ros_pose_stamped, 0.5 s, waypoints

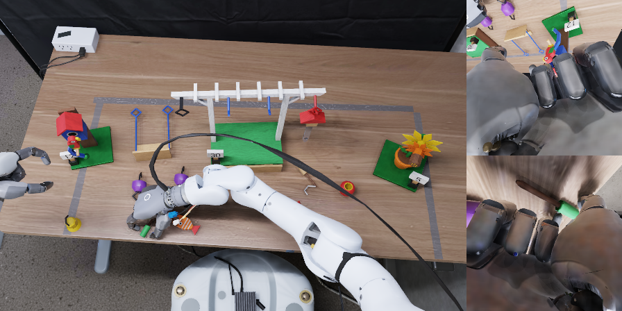R 320 287 9, -30 14 -94, -41 -91 0, 34, tips -48 -144 236, -44 -184 236, -20 -146 137, 1 -146 132, 19 -154 122. L 369 470 277, 16 -51 -84, 93 37 -4, 46, tips -39 142 234, -37 198 235, -8 146 136, 12 148 130, 31 153 121. Camera 26 25 1133, 43 2 -90, 5 -100 0
right_pose: {position: {x: 0.3197, y: 0.2872, z: 0.0089}, orientation: {x: -0.964, y: 0.206, z: 0.166, w: 0.037}}
right_gripper: {position: 0.0340}
right_thumb: {thumb_x: -0.0475, thumb_y: -0.1440, thumb_z: 0.2357}
right_index: {index_x: -0.0441, index_y: -0.1843, index_z: 0.2355}
right_middle: {middle_x: -0.0203, middle_y: -0.1457, middle_z: 0.1371}
right_ring: {ring_x: 0.0006, ring_y: -0.1462, ring_z: 0.1316}
right_little: {little_x: 0.0195, little_y: -0.1537, little_z: 0.1220}
left_pose: {position: {x: 0.3686, y: 0.4703, z: 0.2767}, orientation: {x: 0.536, y: 0.797, z: -0.174, w: 0.219}}
left_gripper: {position: 0.0462}
left_thumb: {thumb_x: -0.0385, thumb_y: 0.1421, thumb_z: 0.2344}
left_index: {index_x: -0.0371, index_y: 0.1978, index_z: 0.2354}
left_middle: {middle_x: -0.0078, middle_y: 0.1461, middle_z: 0.1362}
left_ring: {ring_x: 0.0124, ring_y: 0.1479, ring_z: 0.1305}
left_little: {little_x: 0.0310, little_y: 0.1535, little_z: 0.1207}

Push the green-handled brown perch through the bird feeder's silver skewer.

right_pose: {position: {x: 0.3198, y: 0.2879, z: 0.0088}, orientation: {x: -0.963, y: 0.207, z: 0.167, w: 0.036}}
right_gripper: {position: 0.0000}
right_thumb: {thumb_x: -0.0426, thumb_y: -0.1554, thumb_z: 0.2310}
right_index: {index_x: -0.0405, index_y: -0.1744, index_z: 0.2323}
left_pose: {position: {x: 0.3687, y: 0.4703, z: 0.2766}, orientation: {x: 0.536, y: 0.797, z: -0.173, w: 0.219}}
left_gripper: {position: 0.0487}
left_thumb: {thumb_x: -0.0385, thumb_y: 0.1423, thumb_z: 0.2344}
left_index: {index_x: -0.0370, index_y: 0.1973, index_z: 0.2354}
left_middle: {middle_x: -0.0079, middle_y: 0.1462, middle_z: 0.1361}
left_ring: {ring_x: 0.0125, ring_y: 0.1478, ring_z: 0.1306}
